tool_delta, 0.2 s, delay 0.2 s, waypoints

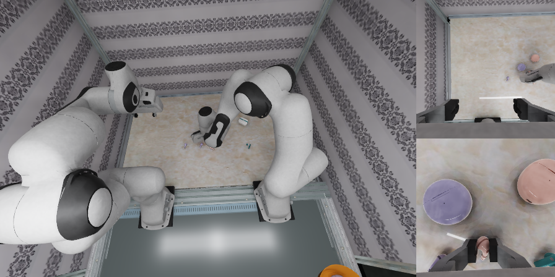R -44 967 546, 0 100 0, 92 0 40, 15. L -336 653 508, -1 100 2, 100 1 3, 78. Camera 981, -4 87 49, 100 5 0

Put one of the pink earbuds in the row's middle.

R496502492500500501496
